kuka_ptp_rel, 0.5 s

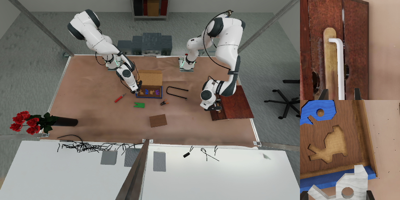R joints 13 20 27 -125 -11 142 -28, 419 -160 107, -3 3 -100, 97 -25 -4, 73. L joints 8 21 -12 -108 48 110 -32, 600 644 214, -4 64 -76, 4 -76 -64, 35. Camera 854 35 1063, -31 -2 -95, -2 100 -1

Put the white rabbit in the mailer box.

R: PTP_REL {A1 0.50, A2 1.50, A3 0.61, A4 -0.27, A5 -1.77, A6 1.08, A7 -2.77}
R: GRIP(32.6)
L: GRIP(35.4)
